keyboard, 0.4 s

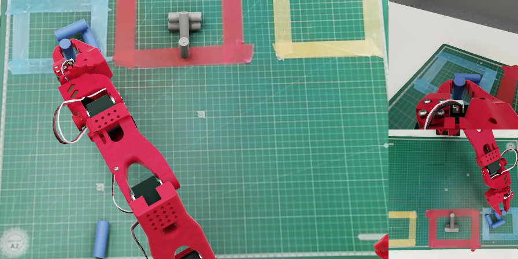R -194 792 332, -43 51 75, 87 0 50, 15. Camera 871, -1 96 26, 100 1 0

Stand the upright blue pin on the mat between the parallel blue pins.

> d2 f6 w11 e1 x15
